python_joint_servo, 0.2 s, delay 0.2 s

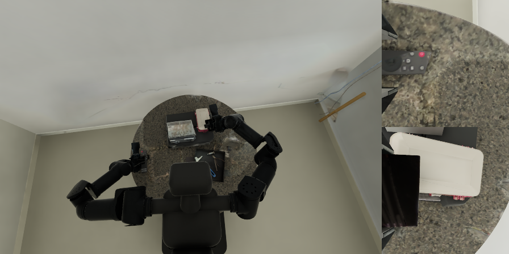R joints -53 -40 63 -85 -109 55 -53, 508 -172 166, 35 7 -93, 20 -98 0, 86. L joints 3 69 -39 -111 92 25 39, 326 342 54, 41 2 -91, 6 -100 0, 64. Camera 14 -14 1385, 37 0 -93, -5 -100 -2
right.servo_j([-0.921, -0.690, 1.096, -1.487, -1.905, 0.952, -0.922])
right.gripper.move(0.086)
left.servo_j([0.044, 1.211, -0.675, -1.935, 1.613, 0.435, 0.687])
left.gripper.move(0.064)

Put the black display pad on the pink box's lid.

right.servo_j([-1.008, -0.488, 1.119, -1.225, -1.883, 0.929, -0.930])
right.gripper.move(0.075)
left.gripper.move(0.063)
